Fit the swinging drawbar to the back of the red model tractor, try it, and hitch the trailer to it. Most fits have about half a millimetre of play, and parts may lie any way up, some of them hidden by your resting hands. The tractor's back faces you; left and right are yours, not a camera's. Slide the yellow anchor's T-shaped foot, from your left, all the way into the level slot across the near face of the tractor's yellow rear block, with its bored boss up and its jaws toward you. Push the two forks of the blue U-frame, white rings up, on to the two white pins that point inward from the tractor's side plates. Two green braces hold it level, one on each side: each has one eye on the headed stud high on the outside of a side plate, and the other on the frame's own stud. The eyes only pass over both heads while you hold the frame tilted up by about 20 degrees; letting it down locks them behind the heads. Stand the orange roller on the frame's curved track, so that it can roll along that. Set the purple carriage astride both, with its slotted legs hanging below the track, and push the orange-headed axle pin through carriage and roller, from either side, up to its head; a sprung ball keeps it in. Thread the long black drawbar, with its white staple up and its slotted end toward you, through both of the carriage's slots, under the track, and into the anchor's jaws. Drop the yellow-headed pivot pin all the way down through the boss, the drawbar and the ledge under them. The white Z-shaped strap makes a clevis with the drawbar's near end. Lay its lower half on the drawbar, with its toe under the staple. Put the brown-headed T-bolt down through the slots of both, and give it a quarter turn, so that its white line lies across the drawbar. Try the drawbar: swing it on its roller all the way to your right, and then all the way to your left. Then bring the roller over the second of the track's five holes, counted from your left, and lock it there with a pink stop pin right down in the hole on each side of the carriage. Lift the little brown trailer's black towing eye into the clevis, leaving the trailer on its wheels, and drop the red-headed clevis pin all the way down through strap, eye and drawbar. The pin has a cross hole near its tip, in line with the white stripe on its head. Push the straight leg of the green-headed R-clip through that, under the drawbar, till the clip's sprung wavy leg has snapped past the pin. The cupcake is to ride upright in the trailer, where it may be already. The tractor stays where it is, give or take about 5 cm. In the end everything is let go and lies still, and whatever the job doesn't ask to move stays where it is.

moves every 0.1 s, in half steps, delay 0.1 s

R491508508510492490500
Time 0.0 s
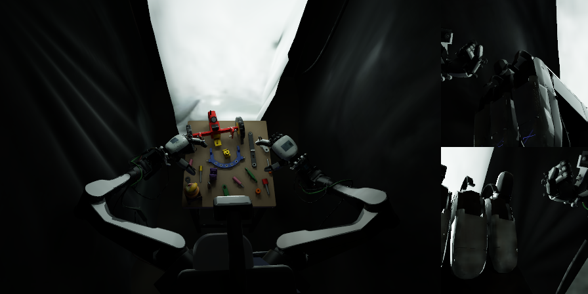C561 R550746380410542492530550419095 L482748377593526473535468588100

R486512520521484482500
R481512527526482480491
R480510528526482480491
R479510527526482480490
R479510527527482482493
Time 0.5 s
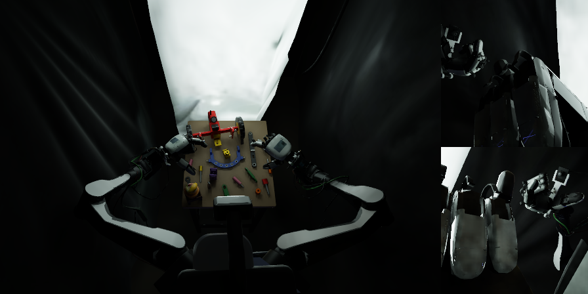C561 R546750383420558488550556434088 L482748377593526473535468588100

R479510527527484482492
R479510527527484482494
R477510525526484480492
R479510527527484479494
R479508527528484480491
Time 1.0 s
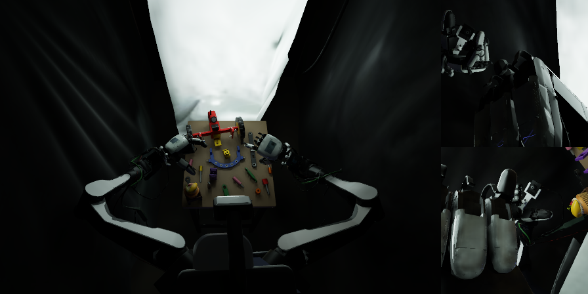C561 R541754388434574492569557456077 L482748377593526473535468588100

R479508527527484482494
R477510525527484482491
R476510527528484480494
R476510527528484480492
R477510525527484482494
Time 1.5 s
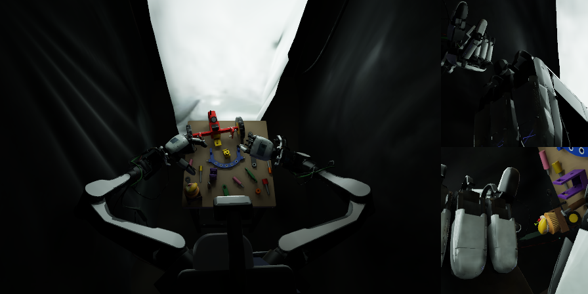C561 R536758393449586502584550481066 L482748377593526473535468588100

R477510525527484482491
R477510525528486480494
R476508527528486480492
R476508524527484482494
R477508525527484482491
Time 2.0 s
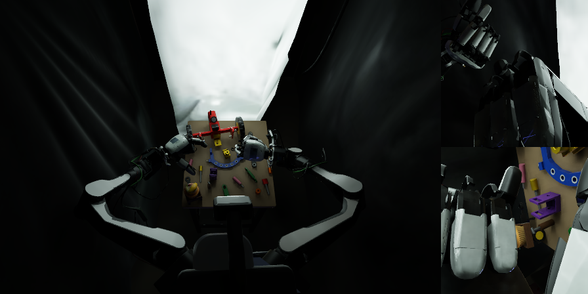C561 R531763398465592518594534506055 L482748377593526473535468588100

R477510525527484482493
R474510525528484480491
R474510525528484480494
R483502517517490489500
R486502514514492492494
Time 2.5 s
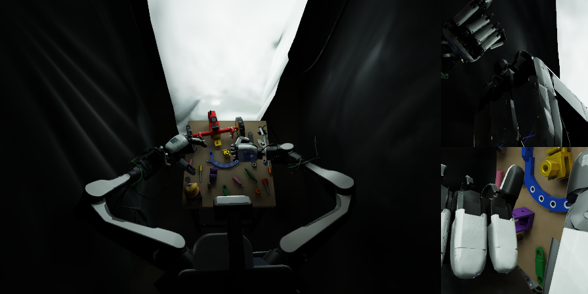C561 R526766402476592532596517523046 L482748377593526473535468588100

R487502515518492490495
R489504517517492489500
R491500511509494494500
R491496511510494496494
R493498513513494493494
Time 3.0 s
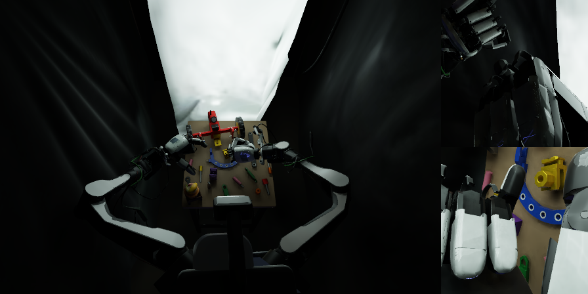C561 R524768405481589541595506531040 L482748377593526473535468588100

R491500514514494492495
R489500514513492493500
R491498511510494496500
R497496508506498497500
R499494504
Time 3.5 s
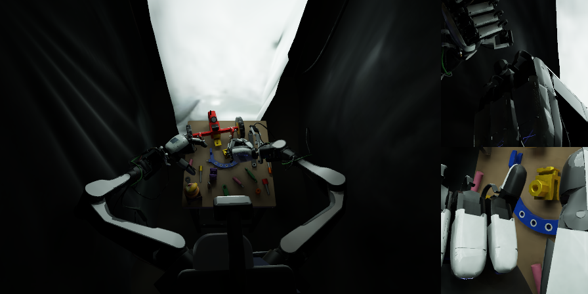C561 R522769406484587546594499535037 L482748377593526473535468588100

R501492504
R501492504
R503494503
R503494503
hold
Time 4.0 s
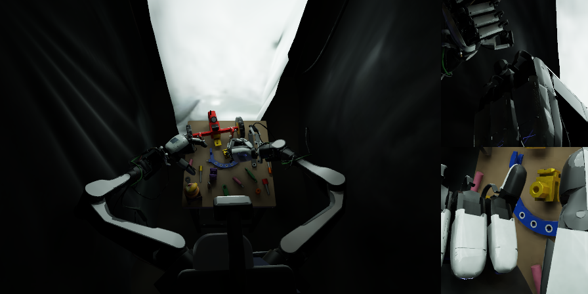C561 R522769406484587547594499535037 L482748377593526473535468588100

hold
hold
hold
R485522490497500503500
R469544480496498504500
R473544481
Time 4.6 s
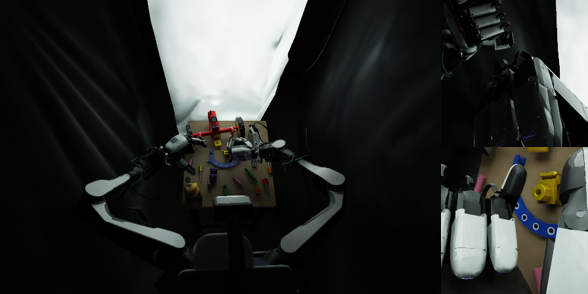C561 R520770407482586547594501534037 L482748377593526473535468588100

R471542478494496500500
R470536484
R472534486
R482528487
R487524490497498500500
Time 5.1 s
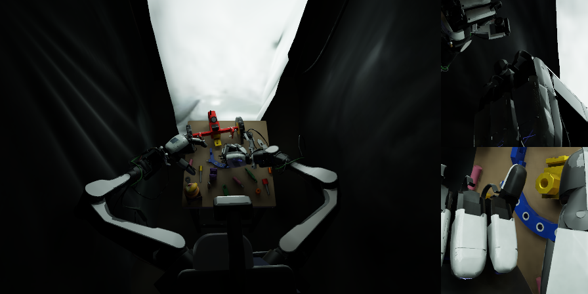C561 R514778402481587545593502536037 L482748377593526473535468588100

R493524493
R497526494
R497524494497498500500
R494518494
R497518497
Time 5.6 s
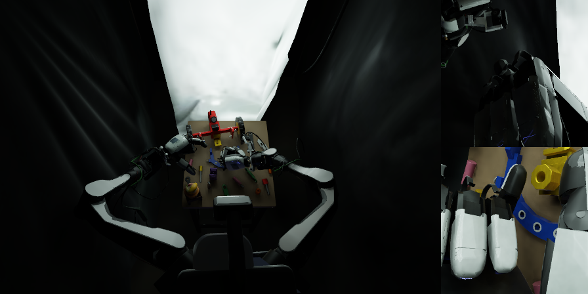C561 R513782402480588544593502537037 L482748377593526473535468588100

R497518497
R500520497
R500514497
R500508497
R499504499500500500464
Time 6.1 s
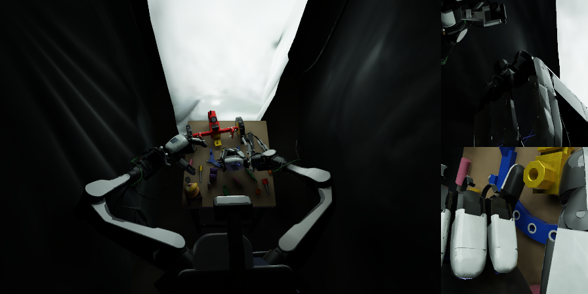C561 R513785402480588544593502537037 L482748377593526473535468588100

R499502499500500500464
R500504497500500500477
R500504497500500500484
R500504497499500499484
R501502499499500499484
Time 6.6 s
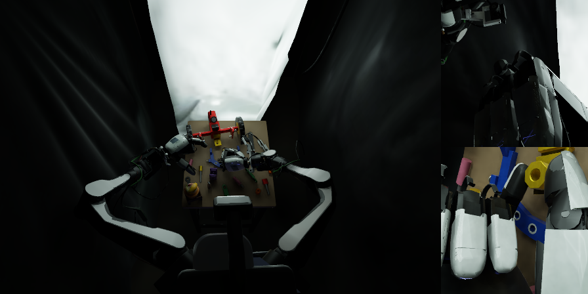C561 R513784402480587544593502537019 L482748377593526473535468588100

hold
hold
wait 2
L500506492486500503487
L497512483473502504487
L496516482467500507482
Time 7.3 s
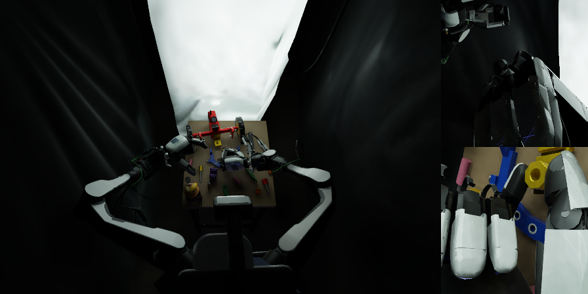C561 R513784402480588544593502537019 L482749375592524469536477590091

L493514484467496507488
R500472500 L493512484467494507485
R501442501 L495514483470494507490
R500442503 L494508491483496505494
R496428499506504503490 L496508493484494504489
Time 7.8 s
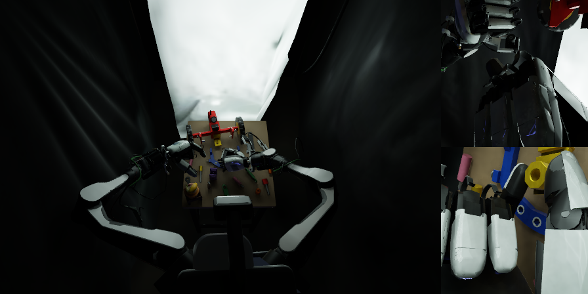C561 R513780401481589542593502537019 L481753371592520466534503594072

R492426483 L497506491482494504490
R488416476503502503490 L497510489480494505493
R485412476504504504490 L497510489480492505489
R485412479506508503490 L497510486479490504491
R483418477507506504490 L497510486482490504494
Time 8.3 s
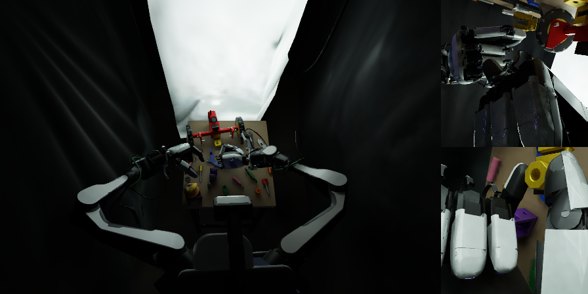C561 R511765396485589542595501532019 L481755368594516468528521594056

R460432494508512503490 L496510484479488507489
R442446509507520501490 L495512483474486508490
R449460511507514504490 L496508490486490506493
R445484521506510506490 L497504497497496503500
R446510536501514501490
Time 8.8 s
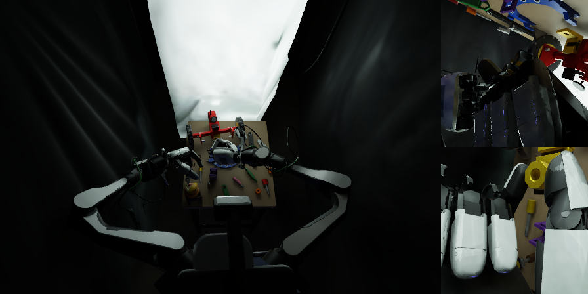C561 R502756398491588546598501518019 L480757365595515474520534592045

R453514543501516501490
R456524543503510503490
R463540545503506503490
R470550549500508500490
R474552545499506501490
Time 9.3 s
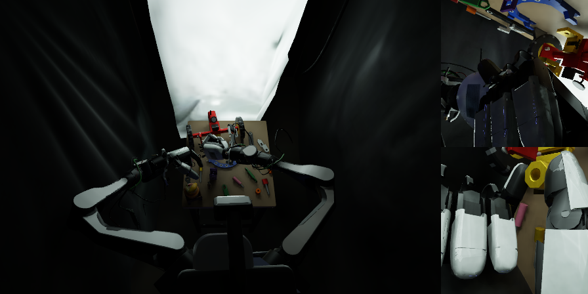C561 R496764408495588548600501509019 L480757365595515474520534592045

R474544537
R477538528500502503490
R480530520
R483516511
R489512508
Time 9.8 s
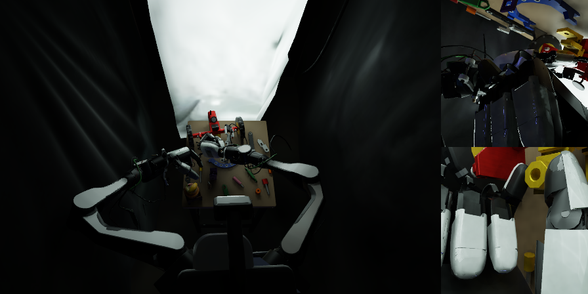C561 R493774415495588548600502506019 L480757365595515474520535592045

R491510506
R494512503
R494512500
R493510501
R493510501
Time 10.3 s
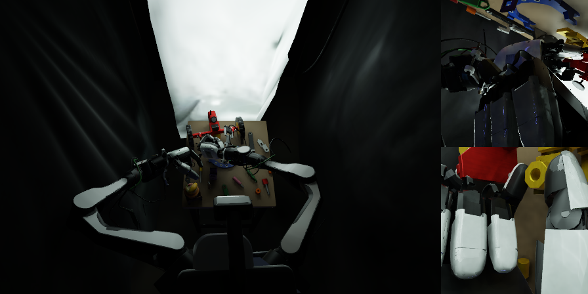C561 R493778415496588548600502506019 L480757365595515474520535592045

R493508501
R493504501
R493498501
R494492503
R494490503
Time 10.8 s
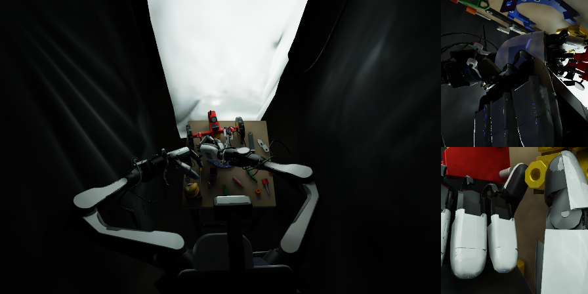C561 R493780415496588548600501506019 L480757365595515474520535592045

R494490503
R496492501
R496494501
hold
hold
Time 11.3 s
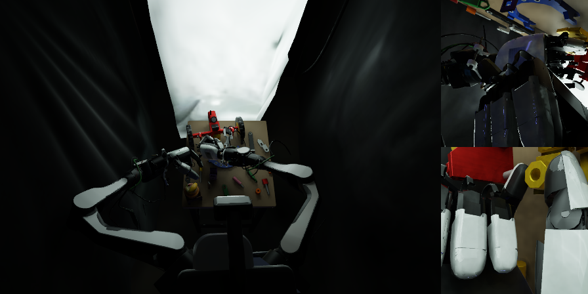C561 R492779415495587548600502507019 L480757365595515474520535592045

hold
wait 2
R497492503504502496490
R493484504507502493490
R494486503506502494490
R493492499
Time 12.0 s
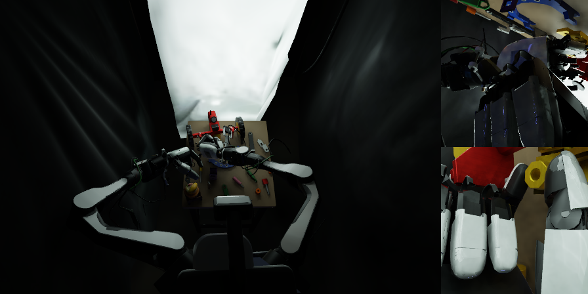C561 R492777416498586551600499506019 L480757365595515474520535592045

hold
hold
hold
R501508499
R504512499497498500490
R504514496
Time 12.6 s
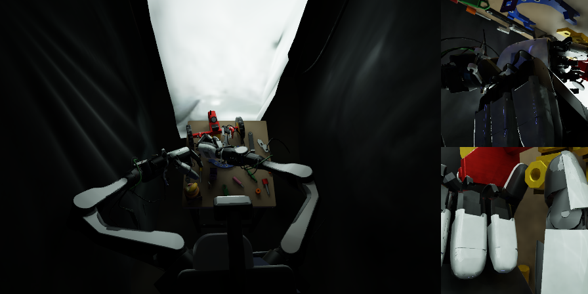C561 R491777416498586551600499506019 L480757365595515474520535592045

R504510499
R504506501
R503504500
R501504499
R501504499
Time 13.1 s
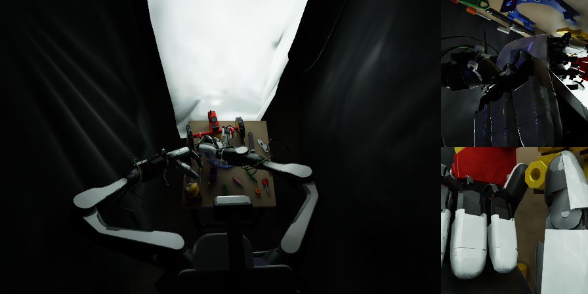C561 R492778416498586550600499507019 L480757365595515474520535592045

R503504500
hold
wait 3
R506496503
R513494504
R515492507
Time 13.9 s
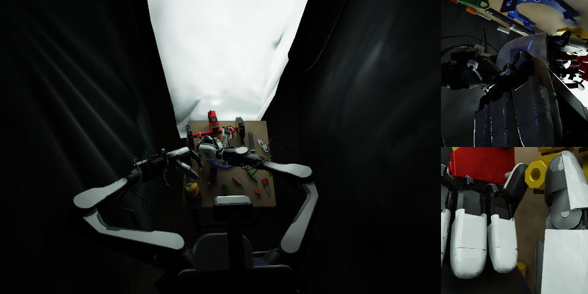C561 R492779415497587549600499507019 L480757365595515474520535592045

R514492509503500500490
R513494507503496500490
R507498501500492500490
R510500502500492500490
R511500503500492500490
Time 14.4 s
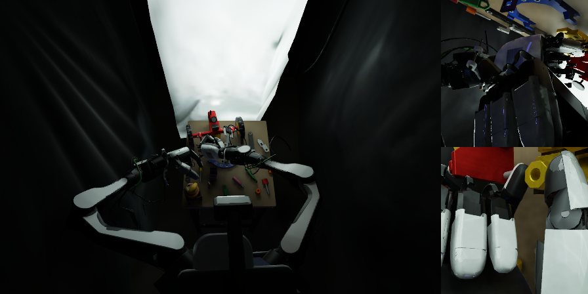C561 R493778416495587550599499512019 L480757365595515474520535592045

R513500504500490500490
R513500504500490500490
R513500504500492500490
R513502504500492500490
R510500504
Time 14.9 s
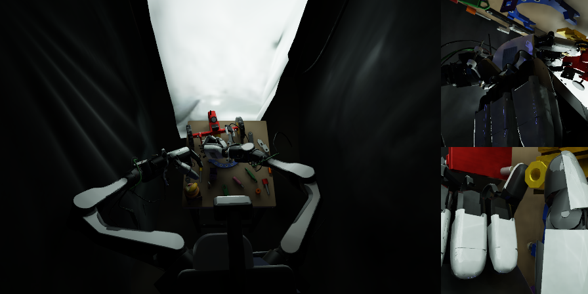C561 R495778416490587549598500521019 L480757365595515474520535592045

R507500504
R506500503
R506500503
R504500501
R504500501
R504500501
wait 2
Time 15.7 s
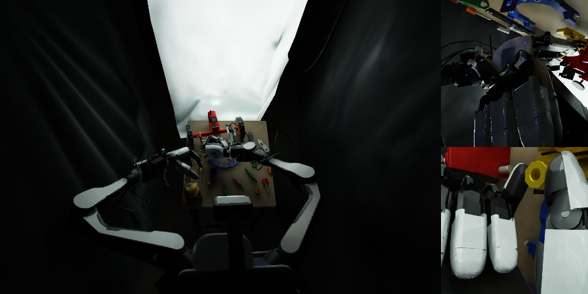C561 R496778416489587549598500522019 L480757365595515474520535592045

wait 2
R507500501
R514500503
R518498502503502500490
R516498502
R523498506
R530498510
R532498510
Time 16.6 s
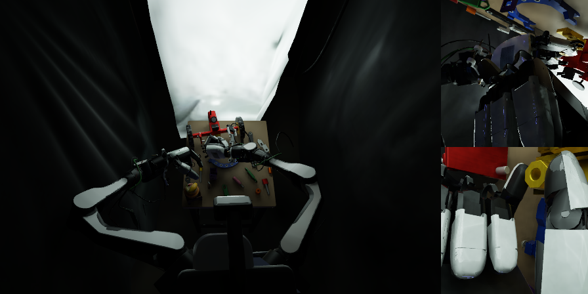C561 R496778416490586550598499521019 L480757365595515474520535592045

R531496509
R525496509
R524496510
R518498507
R510500504
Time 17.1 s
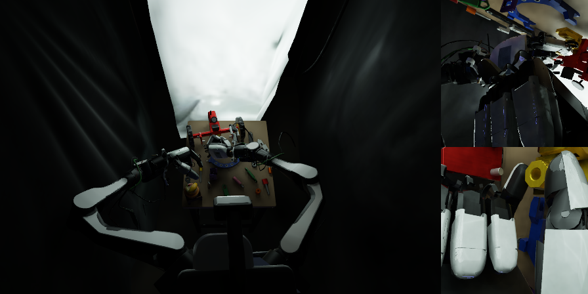C561 R499778417490586550598499521019 L480757365595515474520535592045

R506498503
R506498503
R506500503
R506500503
R506498503
R506500503
R504500501
R504500501
R504498501
R504498501
R504498501
R504500501
R504500501
R504496504503502497490
R503492506504502496490
R506496503
R508500500
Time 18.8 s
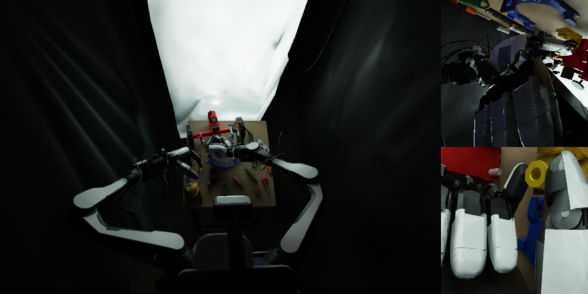C561 R500778417491586551598498520019 L480757365595515474520535592045

R507502499
R506502497500498500490
R506502500
R506502503
R504500504
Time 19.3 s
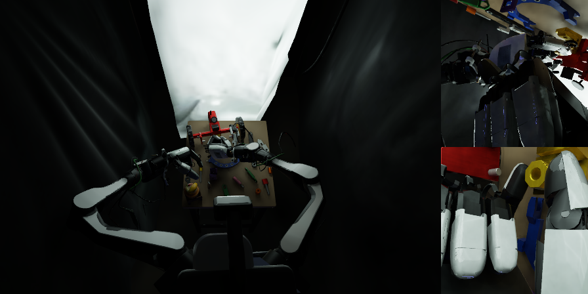C561 R500778417491585551598498521019 L480757365595515474520535592045

R506500506
R508496509
R513494510
R513498507
R514502503503504497490
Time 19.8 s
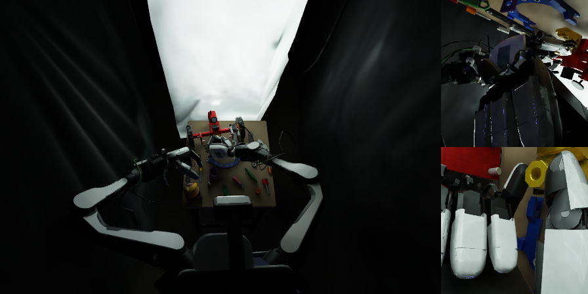C561 R500778417490586551597498522019 L480757365595515474520535592045

R514502503
R513500504
R513498504
R513498504
R506500503
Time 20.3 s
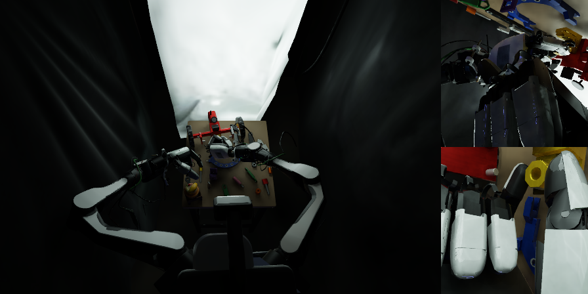C561 R501778417491585552598497521019 L480757365595515474520535592045

R506500503
R506500503
R506500503
R506500503
R506498503
R506498503
R506500503
R506500503
R506500503
R501500501
R499502499
R499502499500500500519
R500502500500500500519
R500502500499500501516
R497502500500500500510
